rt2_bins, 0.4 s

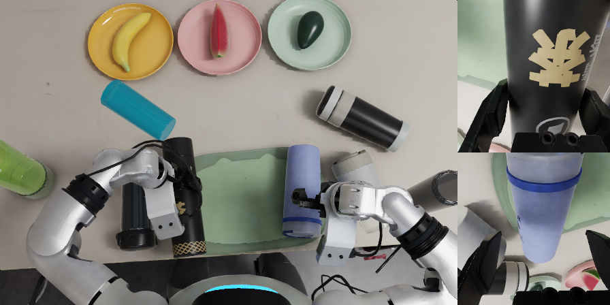R 214 -150 113, 18 18 -97, 9 98 20, 82. L 240 104 74, -4 -31 -95, -12 95 -30, 63. Camera 76 16 939, 27 0 -96, -1 -100 0

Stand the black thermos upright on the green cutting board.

0 128 128 128 128 128 128 1 150 84 147 100 57 122 186
